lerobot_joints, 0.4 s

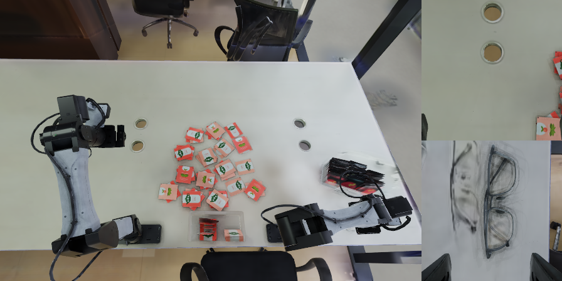R joints -79 57 41 -49 3 10, 35 -537 106, 3 -41 -91, -100 -2 -3, 59. L joints 13 76 98 -84 5 10, 273 356 304, 48 1 -88, 2 -100 0, 98. Camera -88 38 969, 46 -3 -89, -1 -100 2
{"right_j1.pos": -79.3, "right_j2.pos": 57.3, "right_j3.pos": 41.1, "right_j4.pos": -49.3, "right_j5.pos": 3.0, "right_j6.pos": 9.6, "right_grip.pos": 60, "left_j1.pos": 12.7, "left_j2.pos": 76.1, "left_j3.pos": 97.8, "left_j4.pos": -83.5, "left_j5.pos": 5.4, "left_j6.pos": 10.3, "left_grip.pos": 100}

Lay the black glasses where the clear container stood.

{"right_j1.pos": -80.0, "right_j2.pos": 58.1, "right_j3.pos": 40.6, "right_j4.pos": -48.9, "right_j5.pos": 4.5, "right_j6.pos": 10.6, "right_grip.pos": 61, "left_j1.pos": 12.7, "left_j2.pos": 76.1, "left_j3.pos": 97.8, "left_j4.pos": -83.5, "left_j5.pos": 5.4, "left_j6.pos": 10.3, "left_grip.pos": 100}
